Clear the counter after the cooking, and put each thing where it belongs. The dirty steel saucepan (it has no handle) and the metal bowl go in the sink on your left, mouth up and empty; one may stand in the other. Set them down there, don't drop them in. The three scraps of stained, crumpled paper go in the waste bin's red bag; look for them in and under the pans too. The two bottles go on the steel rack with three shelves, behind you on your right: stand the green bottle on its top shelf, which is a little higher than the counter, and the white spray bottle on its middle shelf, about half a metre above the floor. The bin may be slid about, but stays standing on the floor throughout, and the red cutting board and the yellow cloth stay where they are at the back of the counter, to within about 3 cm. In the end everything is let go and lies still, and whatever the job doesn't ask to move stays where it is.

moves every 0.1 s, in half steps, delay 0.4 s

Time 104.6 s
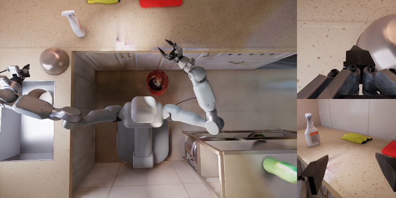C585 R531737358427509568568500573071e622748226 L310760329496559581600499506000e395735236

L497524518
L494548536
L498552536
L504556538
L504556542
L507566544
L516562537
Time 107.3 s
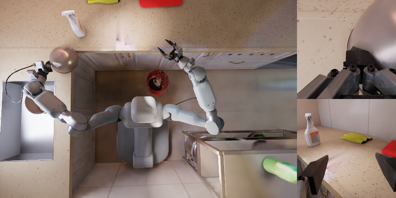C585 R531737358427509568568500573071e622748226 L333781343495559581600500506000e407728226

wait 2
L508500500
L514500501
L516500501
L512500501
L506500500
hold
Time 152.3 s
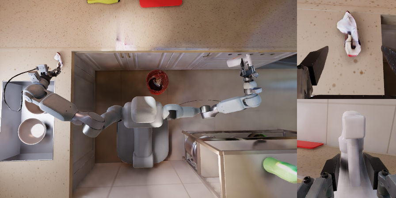C585 R679751340478487597597486521036e640828247 L350764327492571570599499512075e433718227

R542534462500528498490e480540459
R536536460498528496490
R536538460498528496490
R534534458498528498490
R532534458500528498490
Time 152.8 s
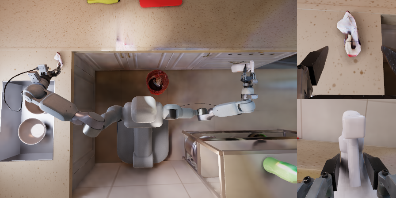C585 R693761332501487599599486498036e636839241 L350764327492571570599499512075e433718227

R531534454500528498490e466546470 Le506498508
R529536452502530498490e462546466 Le505496510
R527534451500532496490
R523536453500532496490
R521530449502532496490
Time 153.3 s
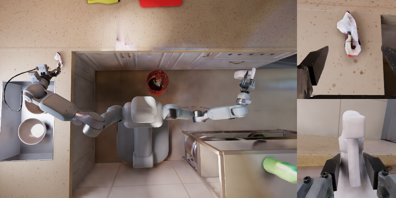C585 R705773322525488596595486473036e628851236 L350764327492571570599499511075e433718227

R519528447502532498490
R515526445502534498490e453542485
R511526445504534498490e449540485
R507528446502534496490
R507526448500534498490
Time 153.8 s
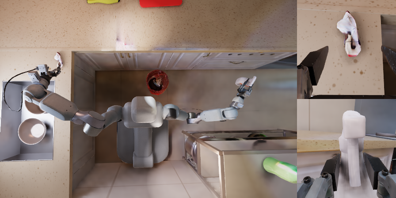C585 R714784309552487585583486447036e618863232 L350764327492571570599499512075e434718228

R503520444502536498490
R499518442504536498490
R495516442504536498490e451530511
R493512442504536498490e455526509
R491508441504536498490
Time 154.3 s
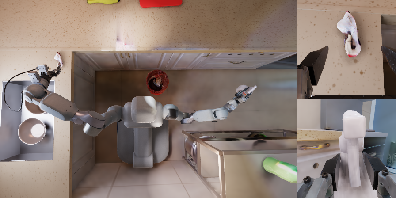C585 R720794290579485560559489420036e604874233 L350764327492571570599499512075e434718229

R489506441504536498490
R485502439504534498490
R486500437504534498490
R488494465502520496490
R486492473502516498490
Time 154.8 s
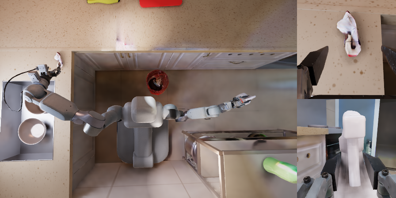C585 R722800274593484532532493405036e594881237 L350764327492571570599499512075e434718229

R484492465502520498490
R484490459502522498490
R489488483500510498490
R489486487500508498490
R489488483500510496490
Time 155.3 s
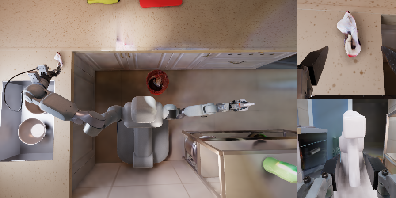C585 R721803261598484509508496400036e588884244 L350764327492571570599499512075e434718229

R487488481500510496490
R489488487500506498490
R489486489500506498490
R489486487500508498490
R489486487500508498490
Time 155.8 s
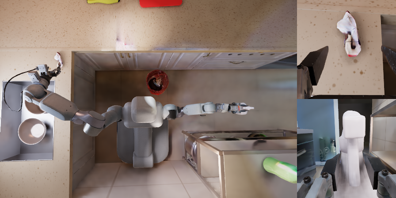C585 R719803254599484497497498400036e586884247 L350764327492571570599499512075e434718229

R491488489500506498490
R490486495
R492486502
R492486502
R492486502
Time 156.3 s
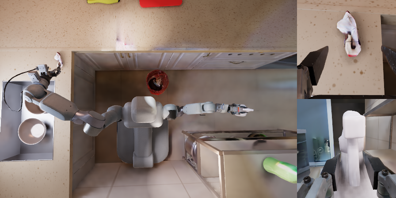C585 R719804249598485490490499400036e586884249 L350764327492571570599499512075e434718229

R492486502
R494486502
R496490504
R498494502
R498494500
R498496500
hold
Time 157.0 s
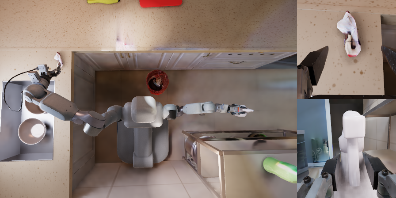C585 R718803249598484490490499401036e586884250 L350764327492571570599499512075e434718229

hold
hold
hold
R494500470500514500490
R487502441502526500490
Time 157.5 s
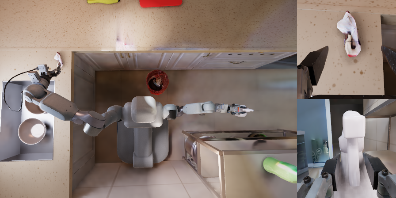C585 R717802249598484490490499401036e586884250 L350764327492571570599499512075e434718229

R482502429506530500490
R480506435506528502490
R478504433506526502490
R480500433506526502490e499486582
R480502429508526502490e503482586
R480506427508526502490
R478506427506524502490
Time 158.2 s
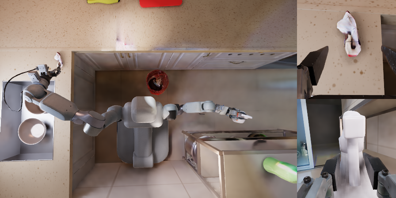C585 R713802234593484468467500405036e586884255 L350764327492571570599499512075e434718229

R478504425506524504490e512474563
R478504425506524504490e518468573
R478508427508522504490
R478510429508522504490
R478508429506522504490e525466548
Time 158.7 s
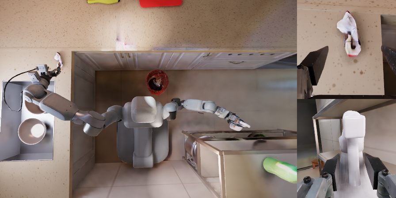C585 R707800217584487447447502415036e587880269 L350764327492571570599499512075e434718229

R478508429506520506490e529460552
R480512429510520507490
R480512429508520506490
R482514429506518508490
R482516429508518508490e538452534
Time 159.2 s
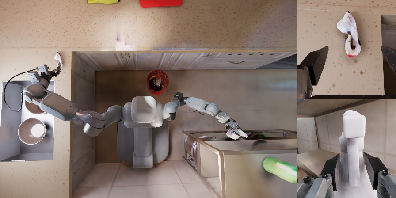C585 R701800199572491431431503428036e593873281 L350764327492571570599499512075e434718229

R482518429510518509490e542448532
R486522431509516511490
R488524433507516510490
R512526439506508506490
R531530446e536458508
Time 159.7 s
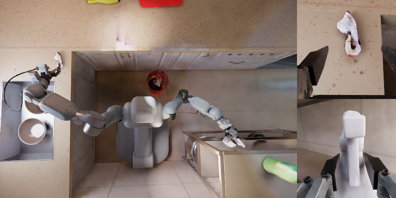C585 R694800179557499418418502443036e603863287 L350764327492571570599499512075e434718229

R537526454e533452516
R528530464
R523534477
R517532485e509470521
R515528489e508464529
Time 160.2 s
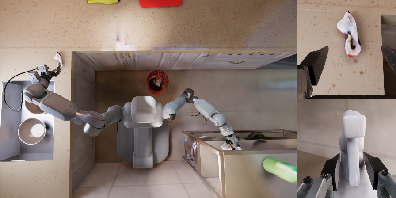C585 R695803165551503414414499449035e612855288 L350764327492571570599499512075e434718229

R513528491
R512526495
R510522499
R508522500e501476520
R508522502e501472524
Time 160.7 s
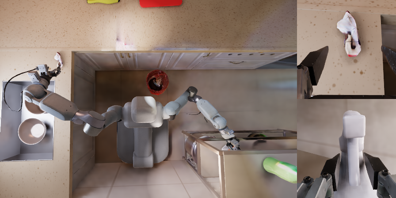C585 R698809159551504414414500449035e616847292 L350764327492571570599499512075e434718229

R508526502
R508516504
R508510504
R508510504
R508510504
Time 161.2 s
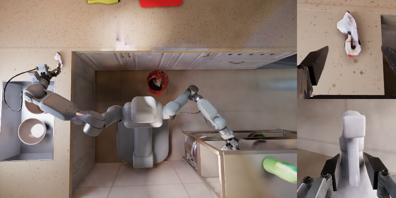C585 R699812158551504414414500449036e616844294 L350764327492571570599499512075e434718229

R508510504
R508510504
R506508504
R504508504
R504508504
R504508502
R504506502
R502506502
R502506502
R502506502
R502506502
R502506502500500500534
R502506502500500500534
R500504500500500500530
R494492496498502500512
R494492496
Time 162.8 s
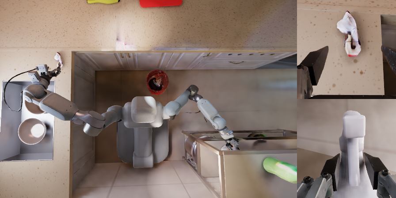C585 R700812158551504414414500449036e616843294 L350764327492571570599499512075e434718229

R494492496
R496492496
R498494498
R485494523 L497524518500498500500
R471494550 L496546536500494500500
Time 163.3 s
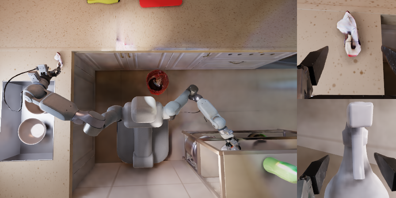C585 R700814159552505414414499448068e616844295 L350764327492571570599499512075e434718229

R473494555 L500554538
R471492554e459488550 L500556540498496498500
R465490558e453482555 L496558544498494500500
R464492564 L499564544498494500500
R464488564 L500554538
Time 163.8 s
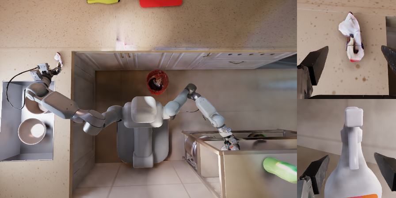C585 R696813165551504414414499449068e610844300 L349770332490570570599500514075e433717231

R462486564 L498544530498496498500
R466486562e441478549 L497536526
R473488549e453468543 L499522516498498498494e486504501
R482492539 L502512506500500498494e488504493
R489494521 L504478494500500500488
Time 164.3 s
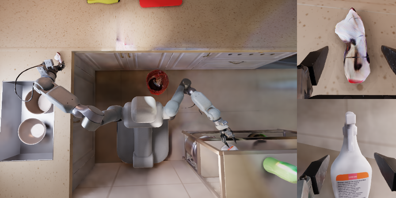C585 R688811178551504414414499449068e600843310 L348781341486570570598500519075e431717236

R497496510 L503456486500500500488
Re499476512 L499458488502500502488
Re499470514 L497466490502500502488
R502504504 L501472488500500500488
L499466490500498500488
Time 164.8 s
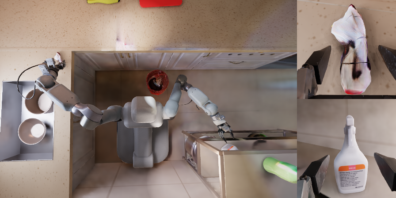C585 R682809187551504414414499449068e590840317 L348783343487572569598499520065e430717237

L498472492500498500488
L498478494500500502488
Re502480508 L498482492502500500488
Re502480508 L498482492502500500488
R500504500 L498484494500500500488
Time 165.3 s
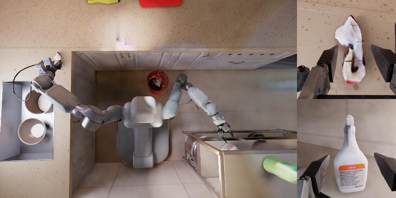C585 R682809187551505414414499449068e590837318 L348775340486571569598499520046e432717236

L500484494500500500488
L500486496500500500488
L498492498500498500488e510498509
L498496498500498500489e508498508
L498502498500500502491
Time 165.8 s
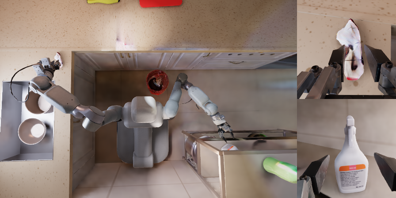C585 R682809187551504414414499449068e590835319 L349771339487571569598499520027e433717235

L498502500500500500493
L498502498500500500495
L500500500500500500495
hold
hold
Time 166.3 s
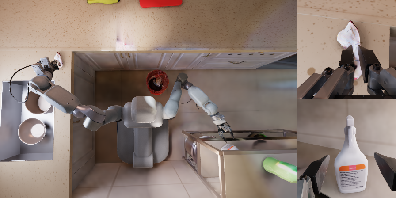C585 R682809187551504414414499449068e590834320 L349769339486571569598500520007e434717236

hold
L500500500500500500540
L500500500500500500540
L500500500500500500540
L500500500500500500540
L500500500500500500535
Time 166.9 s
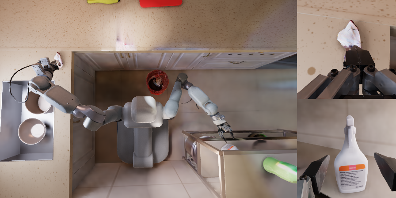C585 R682809187551504414414499449068e590834320 L348769339486571569598500520004e434717236

L500500500500500500523
L500500500500500500509
hold
hold
hold
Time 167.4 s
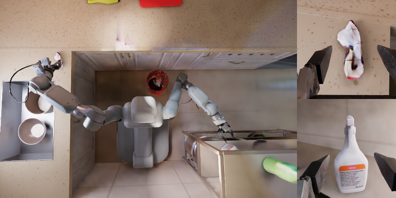C585 R682809187551504414414499449068e590834320 L348769339486571569598500520072e434717236

hold
L498520506
L497538512
L499556516
L501560520
L501560520
L501556518
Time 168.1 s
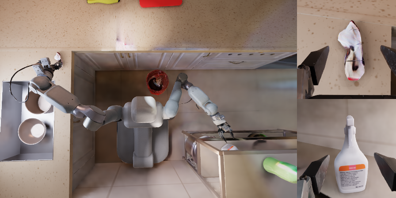C585 R682809187551504414414499449068e590834320 L348771339485571569598500521073e434717236

L501534510498500500494
L502514504500500500494
L500500502500500500488e494502494
L502500502500500500488
L500498502500500500488
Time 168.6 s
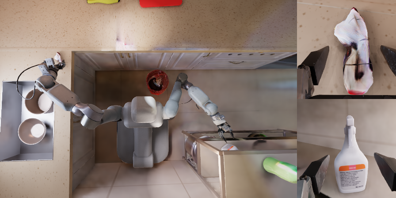C585 R682809187551504414414499449068e590834320 L347784343486571569598500521073e431717238

L500498502500502500488
L500498502500502500488
L500500500500500500488
L500500500500500500488
L500500500500500500488
